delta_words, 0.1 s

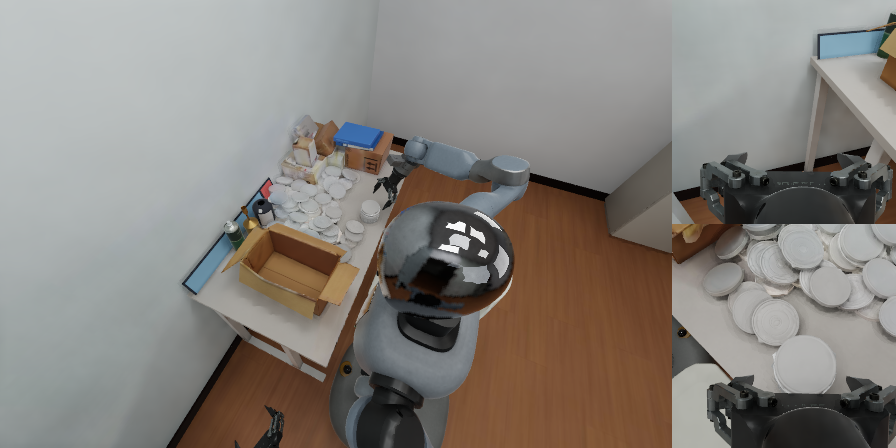R 191 954 838, -42 90 -13, -31 -1 95, 103. L -240 958 20, -62 57 53, 64 -1 77, 103. Camera 1071, 0 80 60, 100 0 0

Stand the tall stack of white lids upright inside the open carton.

R left 5 down 11 away 5 tipaway 0
